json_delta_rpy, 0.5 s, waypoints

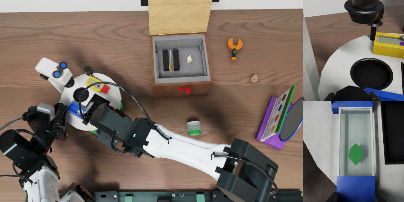R 229 187 133, 34 53 -78, 85 -52 1, 25. L 277 318 164, 93 -26 -26, -27 -96 0, 25. Camera 19 23 914, 35 2 -94, 0 -100 -2

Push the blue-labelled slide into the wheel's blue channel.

{"right": {"position": {"x": -2.0, "y": -2.0, "z": 32.0}, "rotation": {"roll": 0.3, "pitch": -0.2, "yaw": 0.1}, "grip": 0.00}, "left": {"position": {"x": 0.7, "y": 0.3, "z": 0.0}, "rotation": {"roll": -0.3, "pitch": 0.0, "yaw": -0.4}, "grip": 0.23}}
